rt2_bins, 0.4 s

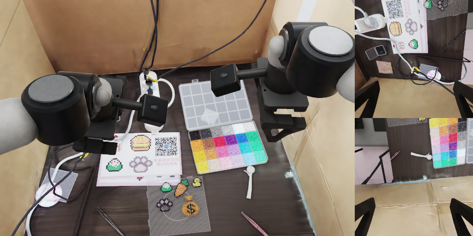R 389 -149 327, -4 0 -100, 100 -1 -4, 89. L 384 135 299, 21 -1 -98, -97 9 -21, 89. Camera 39 11 827, 57 0 -82, 0 -100 0

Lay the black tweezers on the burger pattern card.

0 128 128 128 128 128 128 2 106 116 77 134 157 80 3
